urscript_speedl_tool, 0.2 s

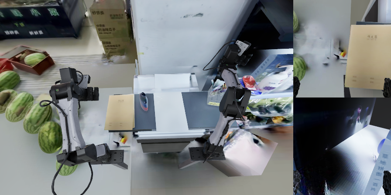R 597 661 705, 84 8 54, 54 -10 -83, 94. L -325 659 398, -3 89 46, 100 1 4, 94. Camera 920, -2 87 50, 100 2 0

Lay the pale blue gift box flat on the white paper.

speedl(in_tool([-0.033, 0.198, 0.181, -0.52, -0.08, 0.02]), a=5) # right
rq_move(0) # right
speedl(in_tool([0.000, 0.000, 0.000, 0.00, 0.00, 0.00]), a=5) # left
rq_move(0) # left
